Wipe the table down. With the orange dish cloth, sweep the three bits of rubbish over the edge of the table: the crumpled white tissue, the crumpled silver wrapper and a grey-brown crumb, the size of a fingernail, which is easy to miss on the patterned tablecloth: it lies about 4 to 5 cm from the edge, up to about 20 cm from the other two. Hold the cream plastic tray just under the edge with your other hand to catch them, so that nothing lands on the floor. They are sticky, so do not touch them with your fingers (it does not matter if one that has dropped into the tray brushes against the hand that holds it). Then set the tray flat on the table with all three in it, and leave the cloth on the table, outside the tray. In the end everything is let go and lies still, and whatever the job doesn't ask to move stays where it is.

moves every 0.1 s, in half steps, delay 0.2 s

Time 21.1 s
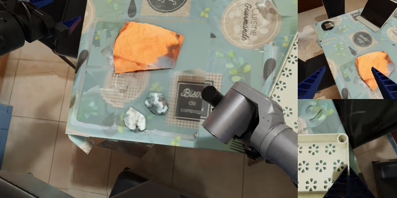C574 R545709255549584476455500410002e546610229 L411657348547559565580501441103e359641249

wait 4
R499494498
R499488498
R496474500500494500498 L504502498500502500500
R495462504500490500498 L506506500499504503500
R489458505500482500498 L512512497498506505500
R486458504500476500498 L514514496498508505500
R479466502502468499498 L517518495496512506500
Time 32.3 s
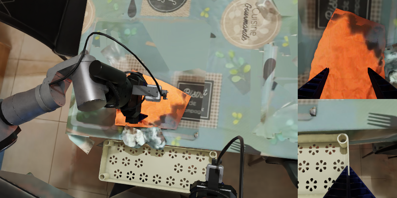C574 R504724236506584554599500488002e550622186 L456712288535594498489502401085e373640267

R502498504 L486506430
R502498504 L488506440
R502498504 L489506459
R502498504 L491506469
R502498504 L494506492
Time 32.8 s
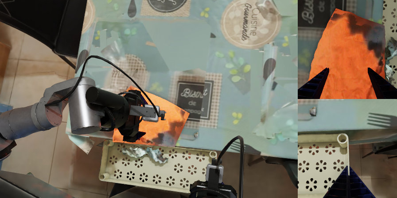C574 R504724236506584554599500488002e550622186 L454712277535594498489502401084e370642261

R502498504 L498506516
R502498504 L503506549
R502498504 L507506573
R502498504 L500506561
R502498504 L502506558
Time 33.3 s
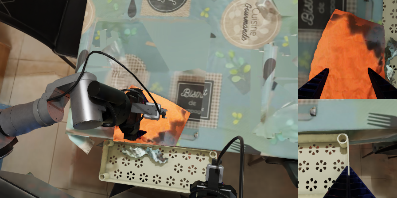C574 R504724236506584554599500488002e550622186 L456713280535594495487500401084e371642263

R502498504 L507506569
R502498504 L504506561
R502498504 L500500500500500500500
R502498504 L500500500500500500500
R502498504 L503502477496506500500
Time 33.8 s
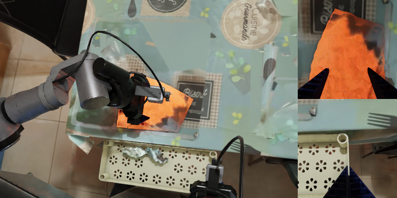C574 R504724236506584554599500488002e550622186 L458712290535594496488500401084e375640269

R502498504 L503500503
R502498504
R502498504
R502498504
R502498504 L513498525
R502498504 L524498551500496500500
R502498504 L538498554
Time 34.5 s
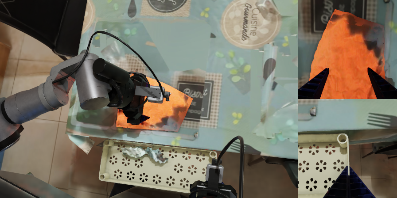C574 R504724236506584554599500488002e550622186 L458712289535594495486499401084e376640269

R502498504 L549498540
R502498504 L564498519
R502498504 L572498507
R502498504 L549498499
R502498504 L546498496
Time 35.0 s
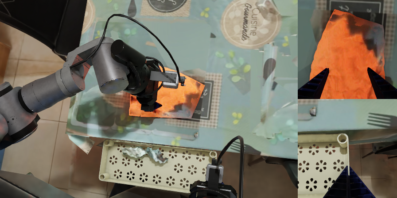C574 R504724236506584554599500488002e550622186 L469712298534594495488499401084e388639274

R502498504 L558498493
R502498504 L555498475
R502498504 L537498465
R502498504 L516498445
R502498504 L504498431
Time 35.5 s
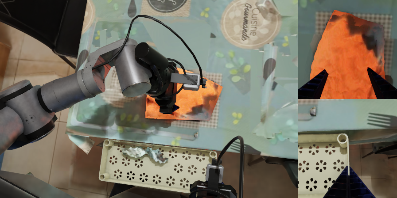C574 R504724236506584554599500488002e550622186 L481712295534594496489500401084e399639274

R502498504 L495500426e479512487
R502498504 L494500424e480508489
R502498504 L491500428
R502498504 L491500428
R502498504 L493500447
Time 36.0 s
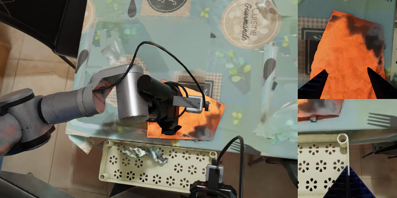C574 R504724236506584554599500488002e550622186 L482712279535594496489500401084e396642270

R502498504 L498500464
R502498504 L503500501
R502498504 L504498524e506486526
R502498504 L505498554e509478537
R502498504 L504500576
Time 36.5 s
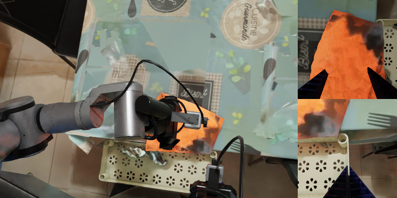C574 R504724236506584554599500488002e550622186 L481712271535594495488499401084e395643267

R502498504 L503500575
R502498504 L501500575
R502498504 L504500576
R502498504 L501500575
R502498504 L502500573
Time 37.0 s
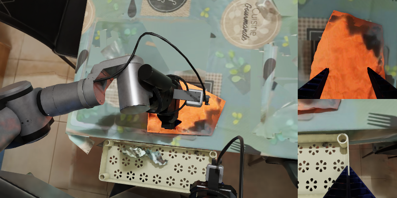C574 R504724236506584554599500488002e550622186 L483712287535594494487499401084e398639275

R502498504 L504500576
R502498504 L502500573
R502498504 L504498572
R502498504 L506498571
R502498504 L504500568
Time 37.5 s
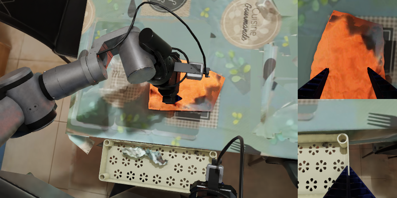C574 R504724236506584554599500488002e550622186 L484712304535594495487499401084e403633281

R502498504 L503500542
R502498504 L501498534
R502498504 L503498533
R502498504 L502498536
R502498504 L502498530
